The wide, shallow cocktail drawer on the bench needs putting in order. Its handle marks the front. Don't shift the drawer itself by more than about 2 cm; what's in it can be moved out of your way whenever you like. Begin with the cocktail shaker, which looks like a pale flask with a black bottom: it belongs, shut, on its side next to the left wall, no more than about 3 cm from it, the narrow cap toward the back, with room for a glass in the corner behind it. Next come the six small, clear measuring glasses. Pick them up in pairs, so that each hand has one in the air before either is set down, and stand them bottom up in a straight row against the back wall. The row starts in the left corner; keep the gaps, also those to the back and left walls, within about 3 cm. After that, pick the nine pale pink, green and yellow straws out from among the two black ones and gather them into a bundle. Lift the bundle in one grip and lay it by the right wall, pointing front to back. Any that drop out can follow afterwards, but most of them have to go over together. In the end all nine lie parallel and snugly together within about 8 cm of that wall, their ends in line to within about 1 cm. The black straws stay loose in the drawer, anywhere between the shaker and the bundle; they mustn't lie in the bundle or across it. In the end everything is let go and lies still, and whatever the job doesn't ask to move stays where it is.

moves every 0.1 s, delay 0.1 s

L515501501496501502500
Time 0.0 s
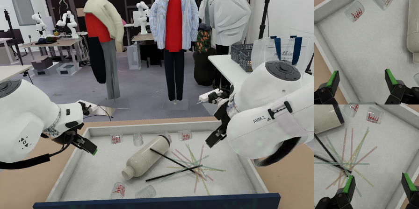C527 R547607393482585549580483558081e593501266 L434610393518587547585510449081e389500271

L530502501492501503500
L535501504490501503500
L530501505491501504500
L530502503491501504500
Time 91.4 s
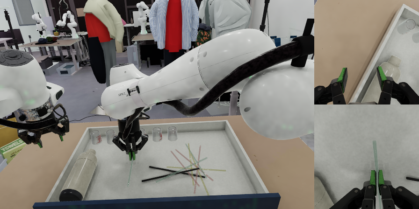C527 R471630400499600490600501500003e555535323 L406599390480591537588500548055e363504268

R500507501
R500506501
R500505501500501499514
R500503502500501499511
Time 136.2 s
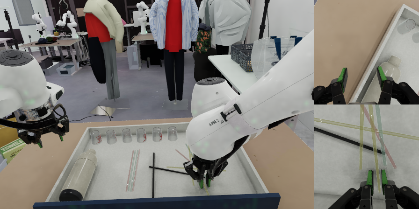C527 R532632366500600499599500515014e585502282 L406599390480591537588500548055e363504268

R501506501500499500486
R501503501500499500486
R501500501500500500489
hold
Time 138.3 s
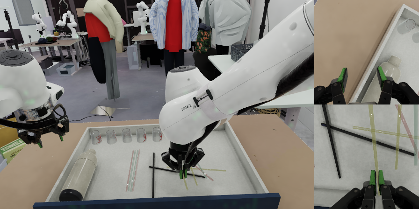C527 R511624370499600497599501512004e579505289 L406599390480591537588500548055e363504268

R466500509498502499496
R466501509
R466501508499502499496
R465500508499503499496
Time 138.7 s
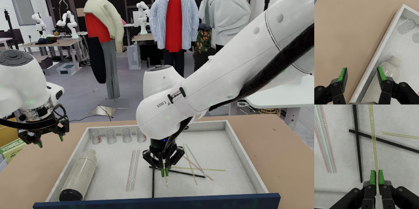C527 R497624373499600495600501509004e572509297 L406599390480591537588500548055e363504268

R466500508
R465500509499502499496
R467501508
R470500508498502499496
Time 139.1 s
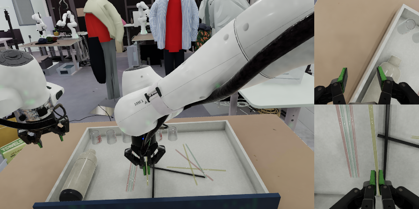C527 R483624376499600493600501507004e565514303 L406599390480591537588500548055e363504268

R480500506
R485503505
R487506504
R487507502
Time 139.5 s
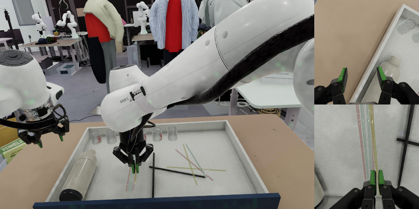C527 R475625378499600492600501505004e560519308 L406599390480591537588500548055e363504268

R490505503500501499496
R497505502
R500507501
R501509501
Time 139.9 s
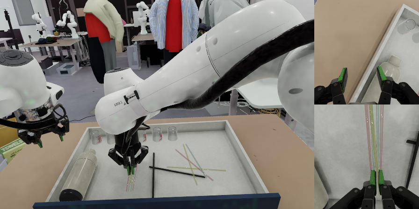C527 R473628378500600491600501505004e558521310 L406599390480591537588500548055e363504268

R500509502
R500505501
R500505501
R500505501
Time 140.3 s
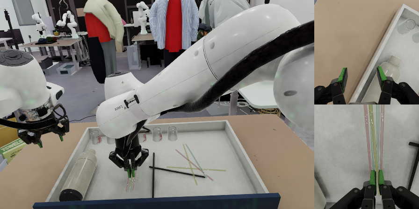C527 R472630378500600491600501505004e557522310 L406599390480591537588500548055e363504268

R501505501501500499514
R501503501501500499510
R501500501500501499509
R501500501
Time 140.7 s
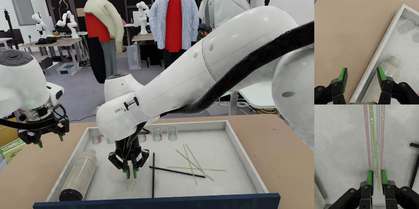C527 R473631379500600492600500505013e557522310 L406599390480591537588500548055e363504268

hold
hold
hold
hold
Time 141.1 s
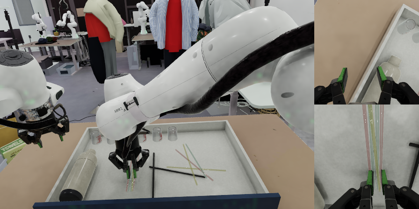C527 R473631379501600491600500504013e557522310 L406599390480591537588500548055e363504268

hold
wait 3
R500489500
R501479499
R517480497501499500500
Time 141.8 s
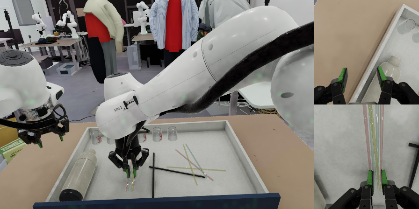C527 R473627379501600492600500504013e558520309 L406599390480591537588500548055e363504268

R531490494
R532500496501499501500
R530501496
R531500495502499501500
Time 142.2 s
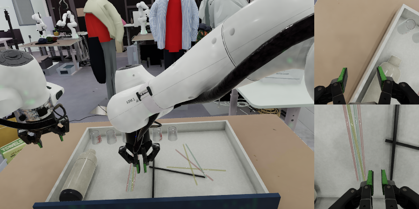C527 R484625378501600493600500505013e565515304 L406599390480591537588500548055e363504268

R537501494
R536500494502498501500
R535501494
R534501495501499501500
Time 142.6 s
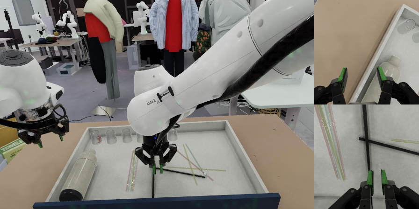C527 R499625376501600495600500507013e571509298 L406599390480591537588500548055e363504268

R536501495502499501500
R535500494
R533500494501499500500
R520500497
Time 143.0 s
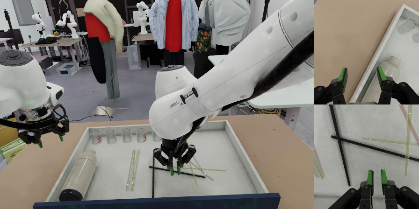C527 R513625374501600497600500508013e577506292 L406599390480591537588500548055e363504268

R515501498501499501500
R515501497
R519500497
R514499497
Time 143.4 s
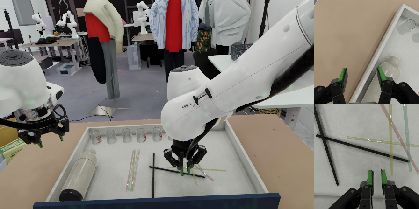C527 R520625374500600498600500508013e580504289 L406599390480591537588500548055e363504268

R509500498501499500500
R509501498
R509500498
R509500498
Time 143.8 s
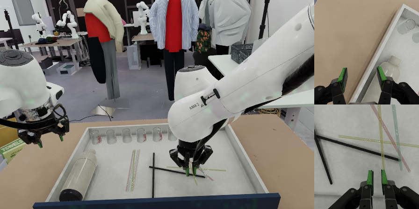C527 R523625373500600499600500509013e582504286 L406599390480591537588500548055e363504268

R508500499
R508500499
R505500499
R502500499
